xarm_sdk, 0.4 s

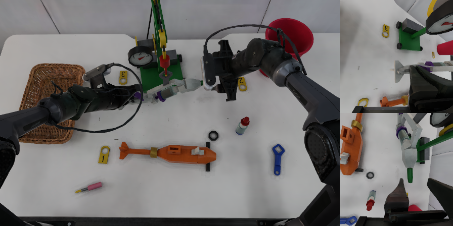R 423 -147 182, 30 35 -89, 93 10 35, 61. L 389 109 133, 48 -39 -78, 12 -86 50, 6. Camera -8 -24 853, 43 1 -90, -1 -100 -2
right.set_servo_cartesian([422.8, -147.4, 181.7, 158.2, -17.1, 102.8])
right.set_gripper_position(525)
left.set_servo_cartesian([389.3, 109.1, 133.2, 147.4, -21.6, 21.0])
left.set_gripper_position(52)

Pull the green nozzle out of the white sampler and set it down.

right.set_servo_cartesian([415.0, -141.6, 182.7, 159.2, -17.8, 103.6])
right.set_gripper_position(529)
left.set_servo_cartesian([389.2, 109.0, 133.2, 147.4, -21.5, 21.1])
left.set_gripper_position(0)
